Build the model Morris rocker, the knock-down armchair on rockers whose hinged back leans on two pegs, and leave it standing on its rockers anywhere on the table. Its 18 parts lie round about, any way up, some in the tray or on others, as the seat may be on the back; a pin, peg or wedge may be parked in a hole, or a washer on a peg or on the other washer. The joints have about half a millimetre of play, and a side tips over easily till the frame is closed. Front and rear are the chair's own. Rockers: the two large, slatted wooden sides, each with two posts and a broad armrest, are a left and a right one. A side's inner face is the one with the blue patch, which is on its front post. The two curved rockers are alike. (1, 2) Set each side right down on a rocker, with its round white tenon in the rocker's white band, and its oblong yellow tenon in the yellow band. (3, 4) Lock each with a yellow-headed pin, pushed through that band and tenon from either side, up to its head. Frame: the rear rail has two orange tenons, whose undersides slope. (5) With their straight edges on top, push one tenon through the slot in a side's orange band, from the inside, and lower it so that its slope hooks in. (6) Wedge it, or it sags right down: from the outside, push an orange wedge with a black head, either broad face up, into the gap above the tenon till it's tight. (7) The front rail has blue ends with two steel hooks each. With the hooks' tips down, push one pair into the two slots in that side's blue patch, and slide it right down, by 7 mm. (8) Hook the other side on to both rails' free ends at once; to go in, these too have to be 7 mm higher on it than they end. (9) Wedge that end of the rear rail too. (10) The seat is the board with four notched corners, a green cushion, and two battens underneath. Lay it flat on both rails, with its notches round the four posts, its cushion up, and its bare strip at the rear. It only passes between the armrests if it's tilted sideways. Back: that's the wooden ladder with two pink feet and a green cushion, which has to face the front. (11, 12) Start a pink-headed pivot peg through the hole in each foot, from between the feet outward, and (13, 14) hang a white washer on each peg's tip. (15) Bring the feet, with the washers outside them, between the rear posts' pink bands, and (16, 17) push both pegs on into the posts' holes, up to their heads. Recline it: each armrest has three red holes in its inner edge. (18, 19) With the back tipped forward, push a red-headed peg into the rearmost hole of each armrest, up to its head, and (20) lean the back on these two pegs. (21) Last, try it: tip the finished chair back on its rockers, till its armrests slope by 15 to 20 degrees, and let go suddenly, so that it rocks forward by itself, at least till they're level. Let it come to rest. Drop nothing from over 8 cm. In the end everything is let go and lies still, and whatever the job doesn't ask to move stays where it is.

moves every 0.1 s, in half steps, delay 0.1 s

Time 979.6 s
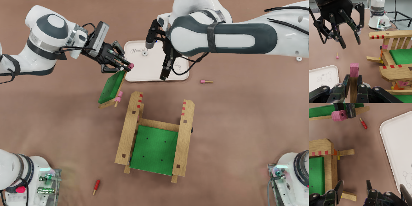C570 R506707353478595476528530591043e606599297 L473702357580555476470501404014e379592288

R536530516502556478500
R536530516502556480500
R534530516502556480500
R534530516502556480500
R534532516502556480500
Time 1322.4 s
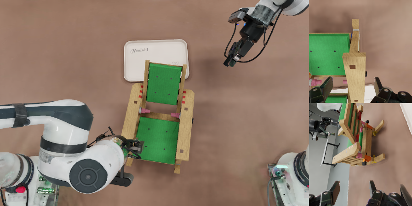C570 R565706360444542429498585553055e631605318 L471705293506591541401499516073e360590258

hold
L498496500
L496496500
L496496500
L496496500
L496496500
L496496500
L496496500
L496496500
L498504504
L498512506
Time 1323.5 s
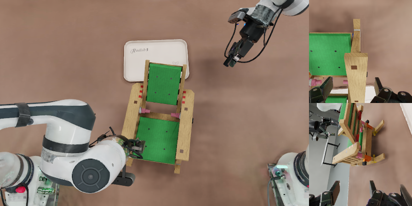C570 R565706360444542429498585552055e631605318 L471705293506591541401500516073e361590258

L498528512
L498538514
L498540514
L498544512
L502542510
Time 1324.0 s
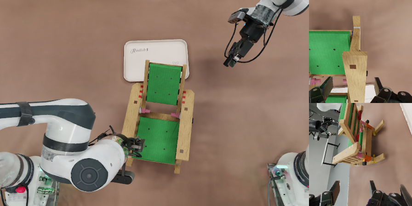C570 R565706360444542429498585552055e631605318 L471707295507591542401501516073e362590258

L502542510
L502538508
L502538508
L502536508
L502534506
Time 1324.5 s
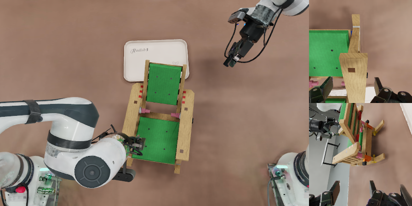C570 R565706360444542429498585552055e631605318 L471711297507591542401501516073e365590259

L500530504
L500528502
L500524502
L500522502
L500520502
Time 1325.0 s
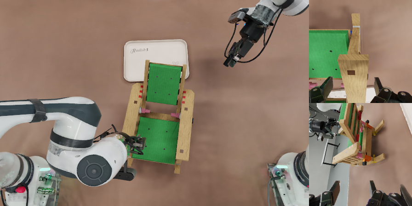C570 R565706360444542429498585553055e631605318 L472712297507591542401500516073e367589260

L500518500
L498518500
L500512500
L500506500
hold
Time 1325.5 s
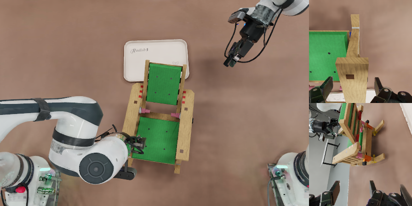C570 R565706360444542429498585553055e631605318 L471715297506591540401500516073e369589261

L502496500
L502494500
L502494500
L502494500
L502494500
L502494500
L502494500
L500496500
L500496500
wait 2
L498498500500500500460
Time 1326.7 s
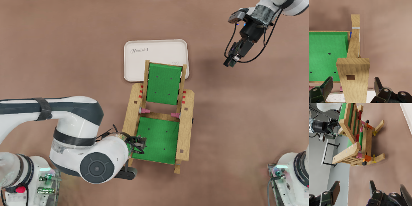C570 R565706360444542429498585553055e631605318 L472715297506591540401500516073e369589261

L498498500500500500460
L498498500500500500460
L498498500500500500460
L498498498500500500460
L498500498500500500460
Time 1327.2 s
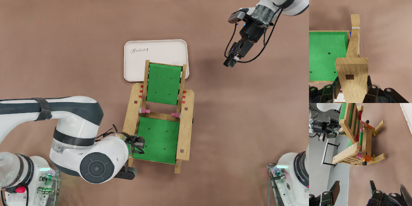C570 R565706360444542429498585553055e631605318 L472715297506591541401500516044e369589261

L498498498500500500460
L498498498500500500460
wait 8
L498498502
L498498504498500500490
L500496506496500502490
L500496510494500502490
L500494514490500502490
L502492518488502502490
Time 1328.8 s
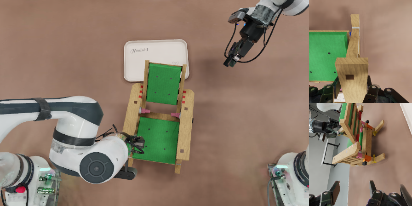C570 R565706360444542429498585553055e631605318 L472715297506592540401500515044e369589261

L502490524486502502490
L504490526486502504490
L506488526484502504490
L508488526484502504490
L508488526484502504490
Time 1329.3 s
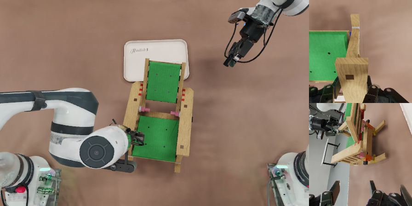C570 R565706360444542429498585553055e631605318 L472713301506594533401501515044e368589262

L508488524484502504490
L506492518488502504490
L508492516488502504490
L508492516488500504490
L508492516488500504490
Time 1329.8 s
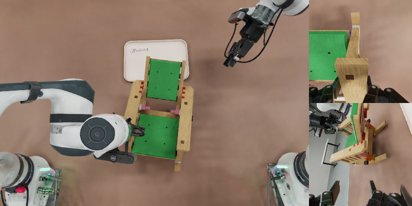C570 R565706360444542429498585553055e631605318 L472712304506596528401501516044e368589263

L508492516488500504490
L510492516488502504490
L510492514490502504490
L510494512492502504490
L510496508494502504490
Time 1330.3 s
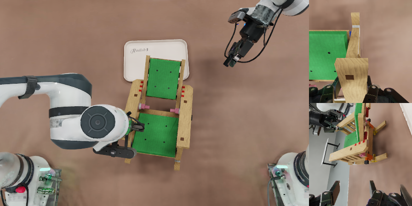C570 R565706360444542429498585553055e631605318 L472711306505597524401501516044e367589264

L512496508494500504490
L512498508494500504490
L512498508494502504490
L512502506
L510504502
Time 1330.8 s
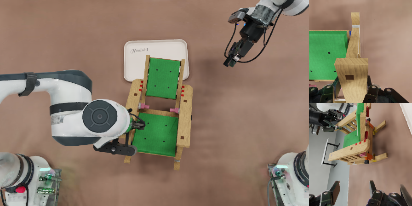C570 R565706360444542429498585553055e631605318 L472709307503598522401500516044e368589265

L508506498
L506508496
L506508496
L506508496
L506508496
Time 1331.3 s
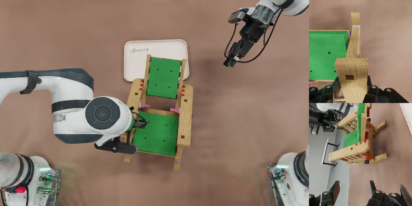C570 R565706360444542429498585553055e631605318 L472709307503598521401499516044e369589266

L506506498
L504504498
L504504500
hold
hold
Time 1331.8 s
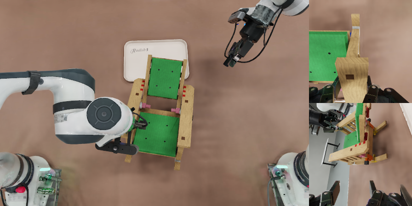C570 R565706360444542429498585553055e631605318 L473710307503598521401499516044e369589266

hold
hold
hold
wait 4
L498498502502500498540
L498498502502500498540
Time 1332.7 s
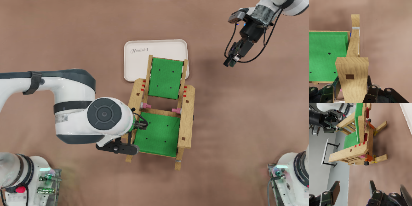C570 R565706360444542429498585553055e631605318 L473711306503598521401500516044e370589266

L498498502502500498540
L494498502502498500536
L486502502500498504525
L486502502500498504513
L486502502
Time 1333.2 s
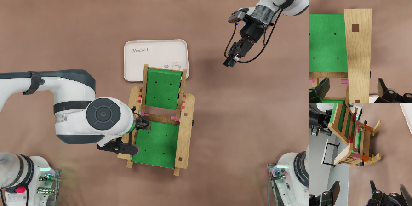C570 R565706360444542429498585553055e631605318 L475710307505598521401502517085e370589266

L486502502
L486502502
L490500502
L494500500
L496498500
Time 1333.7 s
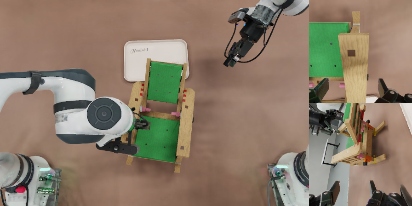C570 R565706360444542429498585553055e631605318 L473711307503598521401500516085e370589266

hold
hold
L498484498
L498472496
L498450494
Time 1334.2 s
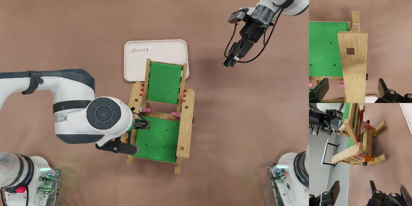C570 R565706360444542429498585553055e631605318 L473709307503598521401500516085e368589265

L500434492
L504418488
L508410484
L512410480
L514412480
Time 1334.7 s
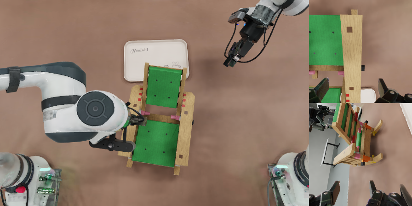C570 R565706360444542429498585553055e631605318 L471696307503597523401500515085e361590263

L514426480
L514440482
L516462486
L516480488
L516492490
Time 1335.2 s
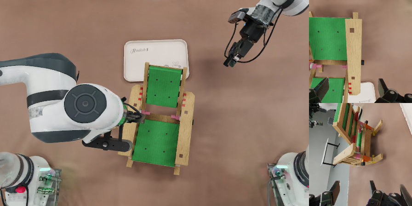C570 R565706360444542429498585553055e631605318 L471686306503597523401500515085e356591261

L516498490
L516498490
L516498492
L514500496
L510504500
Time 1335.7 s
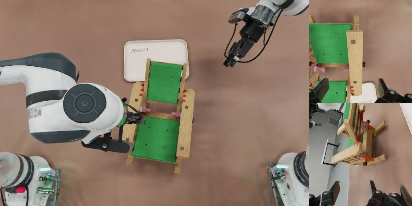C570 R565706360444542429498585553055e631605318 L472685304504598522401500516085e356590261

L508506502
L506506502
L504504502
hold
hold
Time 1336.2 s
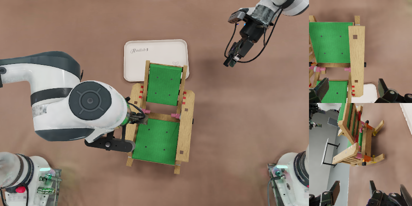C570 R565706360444542429498585553055e631605318 L473686305503598521401500516085e358590262

hold
hold
hold
hold
hold
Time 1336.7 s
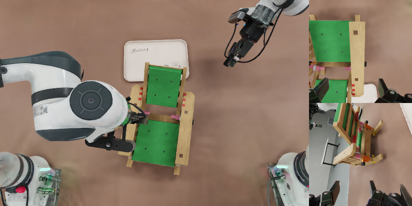C570 R565706360444542429498585553055e631605318 L473686305503598521401500516085e358590262

hold
hold
hold
hold
hold
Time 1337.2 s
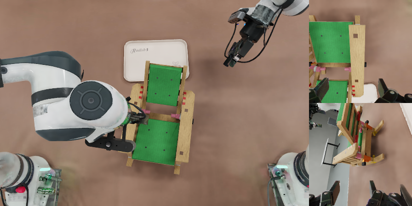C570 R565706360444542429498585553055e631605318 L473686305503598521401500516085e358590262

hold
hold
hold
hold
L496502500
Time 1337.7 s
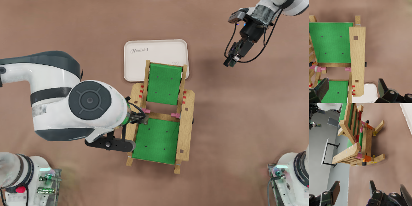C570 R565706360444542429498585553055e631605318 L473685305504598521401500516085e358590262

L496502500
L496502500
L496502500
L496502500
L496502500
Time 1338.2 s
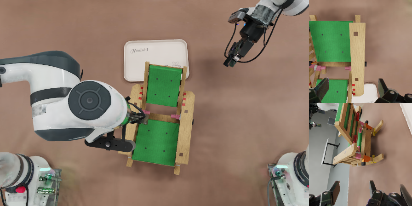C570 R565706360444542429498585553055e631605318 L473685305503598521401500516085e357590262

hold
hold
hold
hold
hold
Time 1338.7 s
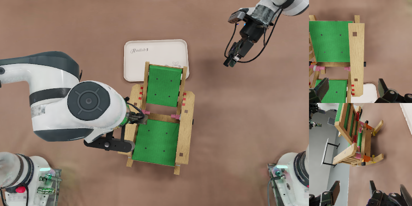C570 R565706360444542429498585553055e631605318 L472685304503598521401500516085e357590262

hold
hold
hold
hold
hold
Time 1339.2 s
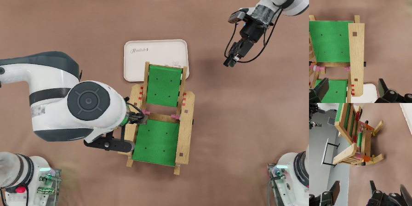C570 R565706360444542429498585553055e631605318 L472685304503598521401500516085e357590262

hold
hold
hold
hold
hold
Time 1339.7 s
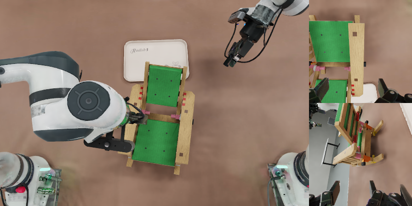C570 R565706360444542429498585553055e631605318 L472685304503598521401500516085e357590262

done
